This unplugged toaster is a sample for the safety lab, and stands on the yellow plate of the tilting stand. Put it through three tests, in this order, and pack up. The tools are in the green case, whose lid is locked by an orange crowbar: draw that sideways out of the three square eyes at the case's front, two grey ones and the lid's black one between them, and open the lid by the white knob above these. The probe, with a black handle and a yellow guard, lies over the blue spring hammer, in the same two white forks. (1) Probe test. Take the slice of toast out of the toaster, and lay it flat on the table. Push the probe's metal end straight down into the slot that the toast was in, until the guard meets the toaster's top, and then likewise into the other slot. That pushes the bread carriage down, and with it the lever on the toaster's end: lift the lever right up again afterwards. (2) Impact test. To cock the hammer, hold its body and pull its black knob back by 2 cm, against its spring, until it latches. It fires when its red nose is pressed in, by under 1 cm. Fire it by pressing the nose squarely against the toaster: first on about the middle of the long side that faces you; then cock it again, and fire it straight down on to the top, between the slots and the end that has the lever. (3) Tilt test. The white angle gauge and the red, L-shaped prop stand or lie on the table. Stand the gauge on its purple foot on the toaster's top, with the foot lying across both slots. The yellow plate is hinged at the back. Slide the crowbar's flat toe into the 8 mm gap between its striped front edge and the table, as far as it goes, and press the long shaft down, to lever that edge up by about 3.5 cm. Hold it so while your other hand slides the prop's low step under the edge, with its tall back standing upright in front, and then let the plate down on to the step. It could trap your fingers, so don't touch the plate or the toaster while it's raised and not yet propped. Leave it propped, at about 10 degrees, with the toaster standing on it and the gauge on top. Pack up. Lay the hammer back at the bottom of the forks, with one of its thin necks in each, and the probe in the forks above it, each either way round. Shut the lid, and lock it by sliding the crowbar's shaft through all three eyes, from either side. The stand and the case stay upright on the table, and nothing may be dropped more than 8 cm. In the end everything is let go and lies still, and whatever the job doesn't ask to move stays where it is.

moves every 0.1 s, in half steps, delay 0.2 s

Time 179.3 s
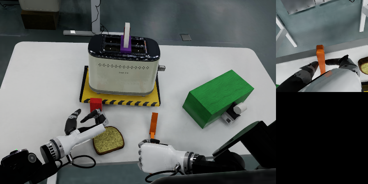C551 R534664320501591542401494515010e614588324 L480645349490518598599497511051e435603248

Re510514497 L454476466498484502500
L478488483498492500500
L495496495e502500488
R500492502500500500514 L502498500e503512490
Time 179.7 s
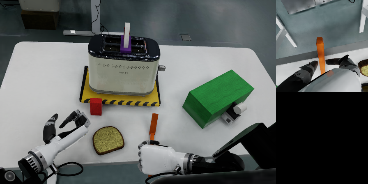C551 R534665319501591541401495514012e615590324 L468640342477519596597498524051e432592239

R501486506500500500514 L504500499
R501490504500500500508 L504500499
R500494502 L506498501
L506498501
